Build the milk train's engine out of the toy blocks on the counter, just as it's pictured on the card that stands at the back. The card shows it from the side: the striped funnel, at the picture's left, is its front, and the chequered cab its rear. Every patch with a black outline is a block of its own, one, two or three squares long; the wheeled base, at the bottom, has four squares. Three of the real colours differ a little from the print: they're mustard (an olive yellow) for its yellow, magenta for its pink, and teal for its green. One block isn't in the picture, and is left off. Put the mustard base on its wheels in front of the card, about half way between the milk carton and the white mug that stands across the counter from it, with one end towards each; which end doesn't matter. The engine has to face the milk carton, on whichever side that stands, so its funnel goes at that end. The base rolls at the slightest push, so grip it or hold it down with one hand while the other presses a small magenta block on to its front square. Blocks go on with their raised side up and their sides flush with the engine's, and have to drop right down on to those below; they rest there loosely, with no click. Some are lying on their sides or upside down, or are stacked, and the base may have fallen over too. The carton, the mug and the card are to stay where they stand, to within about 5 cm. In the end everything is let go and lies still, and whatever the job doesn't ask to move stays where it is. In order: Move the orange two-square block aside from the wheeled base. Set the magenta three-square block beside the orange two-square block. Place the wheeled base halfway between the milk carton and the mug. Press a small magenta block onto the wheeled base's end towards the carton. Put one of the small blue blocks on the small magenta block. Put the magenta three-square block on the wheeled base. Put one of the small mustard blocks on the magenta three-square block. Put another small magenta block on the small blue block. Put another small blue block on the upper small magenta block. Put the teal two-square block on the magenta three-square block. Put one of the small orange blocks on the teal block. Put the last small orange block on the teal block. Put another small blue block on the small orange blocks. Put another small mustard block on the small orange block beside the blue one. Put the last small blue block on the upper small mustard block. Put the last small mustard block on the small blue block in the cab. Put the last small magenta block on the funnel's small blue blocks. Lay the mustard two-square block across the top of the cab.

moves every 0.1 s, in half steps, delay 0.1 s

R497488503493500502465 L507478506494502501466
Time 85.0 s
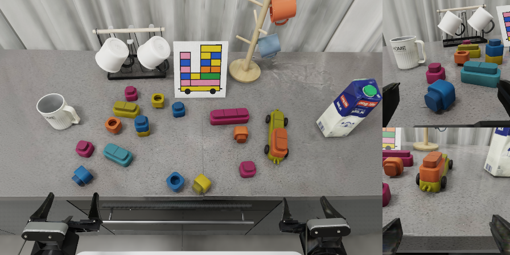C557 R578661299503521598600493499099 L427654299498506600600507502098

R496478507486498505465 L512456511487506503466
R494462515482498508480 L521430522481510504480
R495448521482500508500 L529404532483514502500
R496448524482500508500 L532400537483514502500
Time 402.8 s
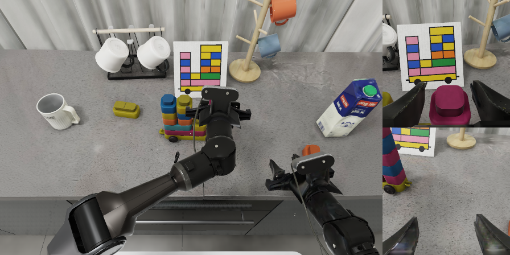C557 R562643320482544588598498521063 L519627358504533594600500496044

L445474447488508507500
L438488458488510507500
L437510464486510507500
L435528470484512508500
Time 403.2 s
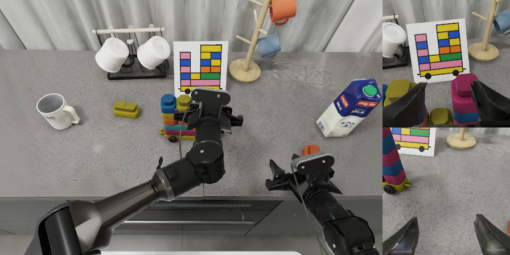C557 R562643320482544588598498521063 L510624350506538592600504492044

L433540469484514508500
L454530478486510505500
L457534481487510503540
L453542480485512504540
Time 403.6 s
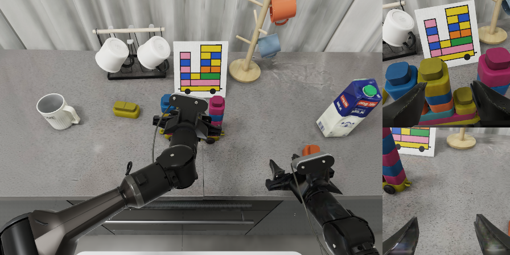C557 R562643320482544588598498521063 L499629346508545589599508487059

L444554478482514506531
L461542484487510503512
L462544487485512501500
L455550489484514498500
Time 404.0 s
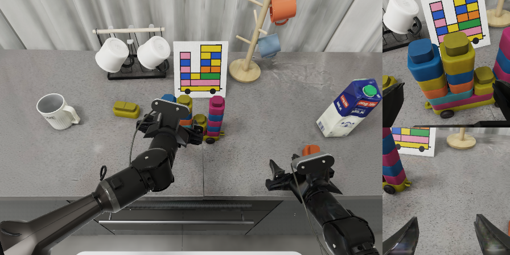C557 R562643320482544588598498521063 L489635343510551586598510482090

L449560488482516498500
L443558496485514494500
L443554505488514489500
L446546510491514486500
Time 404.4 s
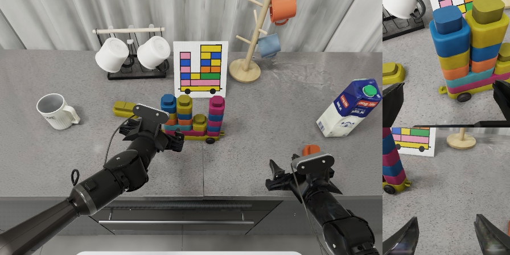C557 R562643320482544588598498521063 L477643343515556581596510475090

L451532525500512482500
L455520541507508479500
L457510551510506476500
L481504536507504479500
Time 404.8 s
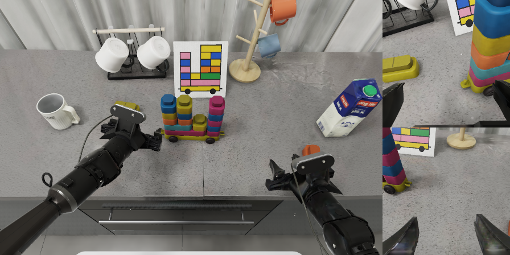C557 R562643320482544588598498521063 L464647348519554582596507473090

L483502545509500480500
L478502556510496478500
L468504571512494478500
L479504559511496480500
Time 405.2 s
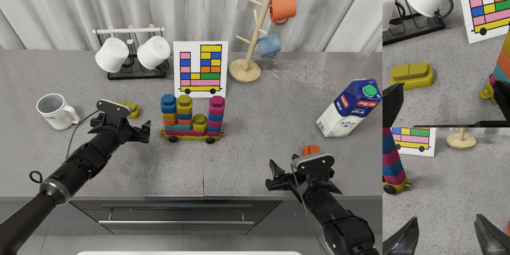C557 R562643320482544588598498521063 L456648355519550585597505476090

L478500558513494482500
L474492564514492483500
L469490567517490481500
L473486561517490480500
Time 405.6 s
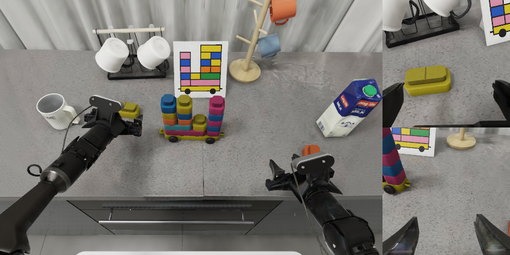C557 R562643320482544588598498521063 L450651362516548586597506478090

L480490555515492481500
L488490549513494481500
L495490544513494482500
L499488539513496482500
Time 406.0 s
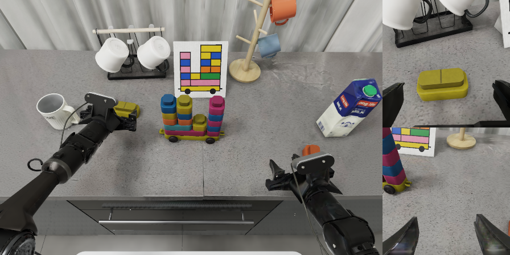C557 R562643320482544588598498521063 L445654366514548587598506481090

L502484535513496482500
L500482535513494481500
L502482533513494481500
L500482533513494481500
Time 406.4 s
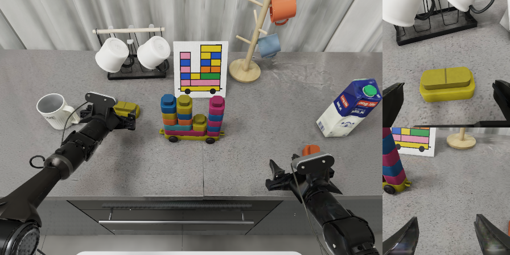C557 R562643320482544588598498521063 L444656368513548587598507481090

L500480533513494481500
L503476530515496481500
L506472526515496481500
L508470525515496481500
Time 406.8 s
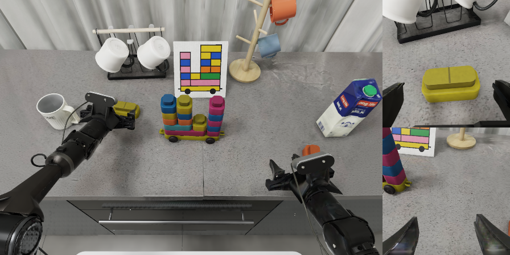C557 R562643320482544588598498521063 L443658370512549587598507482090

L509470523515496481500
L509470523514496483500
L509470523514496483500
L508472518512496484500
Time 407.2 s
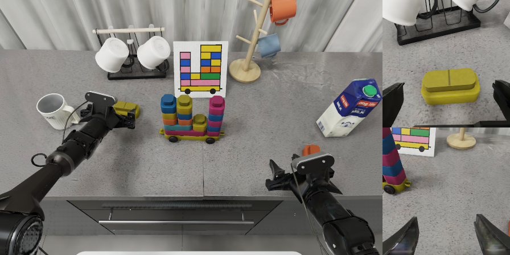C557 R562643320482544588598498521063 L443657371513546588598505483090

L505478514510498486500
L502486507506498491500
L501492504503498495500
hold
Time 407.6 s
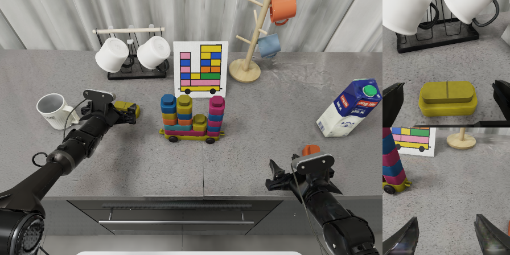C557 R562643320482544588598498521063 L444654373514542590599500484090

hold
hold
hold
L503510513502502500494
L506520526502502499494
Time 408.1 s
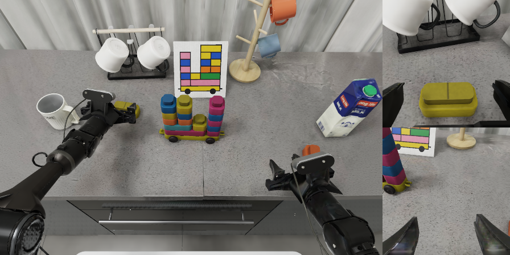C557 R562643320482544588598498521063 L444654373514542590599500484087

L506534534
L502542535498500500500
L501538531
L500530527
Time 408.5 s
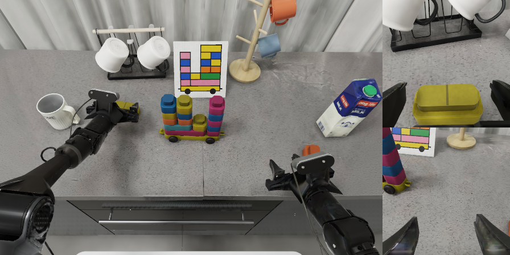C557 R562643320482544588598498521063 L445662379515543589599500483084

L502518519
L501510515500498500500
L500502508
L500496502
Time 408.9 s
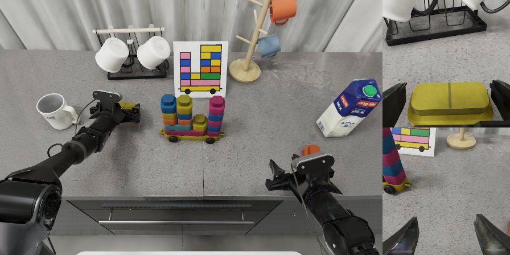C557 R562643320482544588598498521063 L445666382514544589599500484084

L500494500502500500492
L500494498502500500492
L500494498
L500494498
